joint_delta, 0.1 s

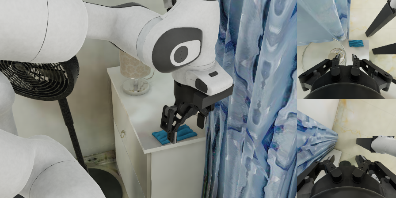R joints 0 -40 0 -154 0 113 45, 328 -230 306, -1 0 -100, -100 0 1, 85. L joints 3 24 -4 -90 -21 109 70, 662 142 274, -6 -37 -93, -95 29 -6, 42. Camera -146 -691 848, 51 65 -56, 79 -61 0

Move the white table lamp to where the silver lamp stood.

L500501500502500497500496
